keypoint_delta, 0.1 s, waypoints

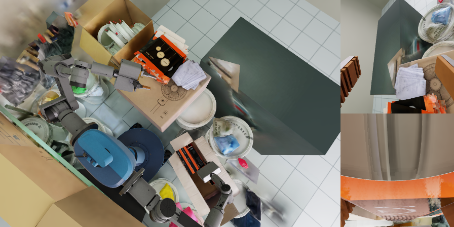R 232 1380 -59, -35 82 46, -85 -7 -53, 49. L -87 798 328, 90 43 -9, -41 76 -50, 60. Camera 1113, 1 98 22, 100 -1 0

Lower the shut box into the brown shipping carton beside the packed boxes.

R500481500498501497506502502 L502502500501497501498505497
